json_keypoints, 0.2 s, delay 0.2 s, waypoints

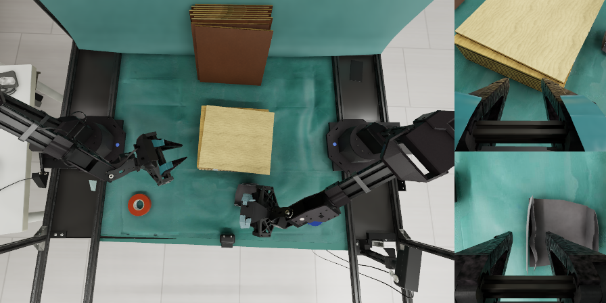R -222 -76 39, 4 46 -88, 100 -9 0, 38. L -48 144 127, 34 -79 -50, -92 -39 -2, 37. Camera -162 16 794, 17 -2 -98, 0 -100 2
{"right": {"points": [-226.8, -131.5, 145.2, -250.7, -73.2, 39.1, -193.2, -78.4, 39.0]}, "left": {"points": [-89.5, 239.4, 187.5, -74.3, 133.1, 126.9, -22.0, 155.2, 127.9]}}

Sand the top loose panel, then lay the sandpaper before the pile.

{"right": {"points": [-225.2, -126.2, 118.2, -235.6, -69.6, 11.4, -200.7, -73.3, 11.8]}, "left": {"points": [-90.1, 239.8, 186.9, -75.2, 133.4, 126.2, -22.0, 156.0, 127.1]}}
